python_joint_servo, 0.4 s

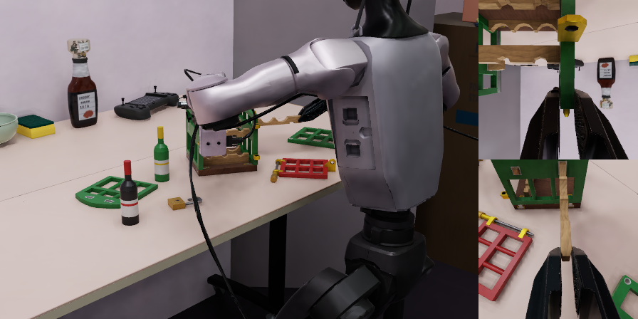R joints -16 -53 -3 -7 27 28 61, 290 -161 83, 43 75 -50, 86 -51 -1, 8. L joints -47 72 -48 -24 97 -22 -20, 344 101 118, 76 -43 -49, 50 87 1, 10. Camera -585 954 466, 66 -68 -32, -72 -69 0
right.servo_j([-0.273, -0.917, -0.047, -0.125, 0.465, 0.488, 1.064])
right.gripper.move(0.008)
left.servo_j([-0.824, 1.255, -0.841, -0.416, 1.691, -0.378, -0.344])
left.gripper.move(0.010)

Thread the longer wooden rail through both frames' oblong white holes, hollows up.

right.servo_j([-0.314, -0.893, -0.006, -0.123, 0.453, 0.503, 1.037])
right.gripper.move(0.000)
left.servo_j([-0.804, 1.256, -0.872, -0.409, 1.683, -0.411, -0.334])
left.gripper.move(0.000)
